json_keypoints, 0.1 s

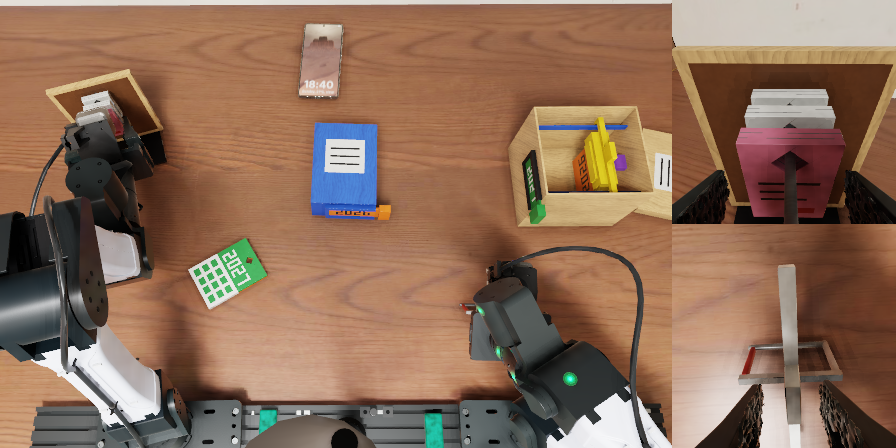R 154 -210 59, 47 0 -89, -2 -100 -1, 31. L 426 369 125, 93 29 -20, 30 -95 0, 59. Camera 3 20 883, 34 0 -94, 0 -100 0
{"right": {"points": [97.7, -209.6, 165.4, 154.1, -184.3, 59.4, 153.0, -235.2, 59.0]}, "left": {"points": [314.2, 334.1, 149.1, 438.2, 331.6, 124.7, 414.3, 407.3, 124.7]}}

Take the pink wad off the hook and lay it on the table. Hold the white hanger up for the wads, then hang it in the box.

{"right": {"points": [97.8, -209.7, 165.3, 153.9, -184.9, 59.1, 153.0, -235.1, 58.8]}, "left": {"points": [314.3, 334.1, 149.1, 438.1, 331.8, 124.7, 414.6, 406.8, 124.7]}}
